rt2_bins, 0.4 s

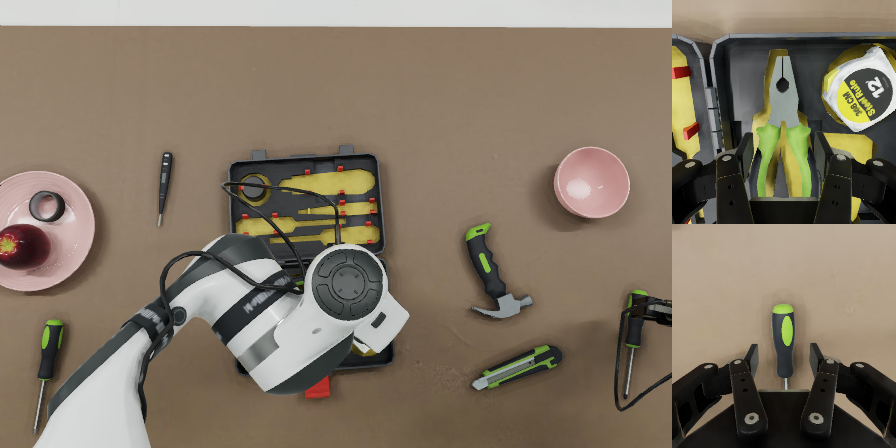R 422 -512 62, 0 0 -100, -25 -97 0, 54. L 464 -14 39, 1 0 -100, -100 -5 -1, 55. Camera 439 7 869, 16 -2 -99, -1 -100 2

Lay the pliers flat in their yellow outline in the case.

0 128 128 128 128 128 128 99 128 128 124 128 128 128 214
